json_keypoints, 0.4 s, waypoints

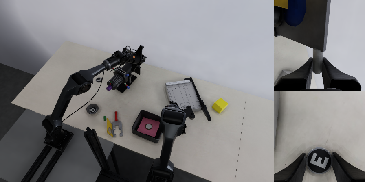R 339 -328 13, 22 -31 -93, -81 -58 0, 45. L 593 13 207, 74 -33 -59, 58 -14 80, 15. Camera -275 -278 1154, 54 21 -82, 36 -93 0
{"right": {"points": [313.2, -290.9, 124.0, 365.7, -309.0, 12.8, 313.1, -346.6, 12.9]}, "left": {"points": [505.1, 52.7, 277.1, 603.6, 10.1, 220.6, 583.4, 15.1, 192.5]}}

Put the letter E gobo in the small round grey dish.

{"right": {"points": [312.8, -288.7, 152.1, 346.8, -320.0, 40.9, 330.4, -331.5, 41.0]}, "left": {"points": [505.4, 52.8, 269.3, 599.9, 11.3, 207.3, 588.5, 14.3, 191.1]}}
